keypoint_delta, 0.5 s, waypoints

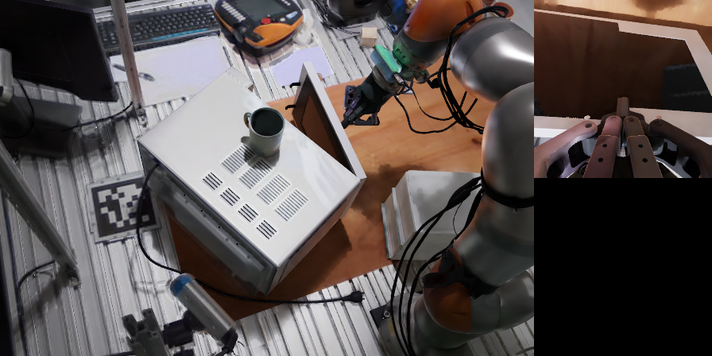R 298 1079 724, -42 88 -21, 45 0 -89, 0. Camera 1330, 8 88 46, 100 -9 0

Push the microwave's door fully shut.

R470501495499501497506501490
